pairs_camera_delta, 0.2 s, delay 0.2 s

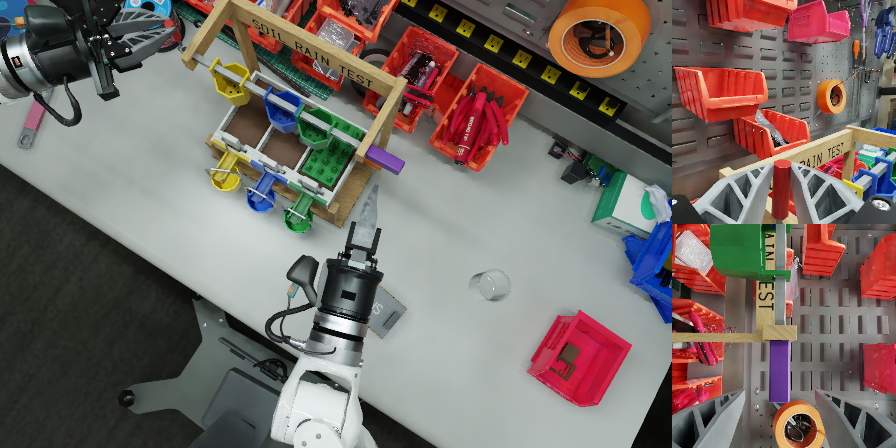R 54 -29 646, 25 -95 17, 0 -17 -98, 44. L -224 -256 628, 96 -27 5, 28 95 -17, 10. Camera 921, 0 -18 -98

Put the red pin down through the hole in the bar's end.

R: position x=+0 y=+0 z=+0 rotation rx=+0.0 ry=-0.1 rz=+0.0 grip=+1 | L: position x=+0 y=+2 z=+8 rotation rx=-0.4 ry=+0.2 rz=+0.6 grip=-10
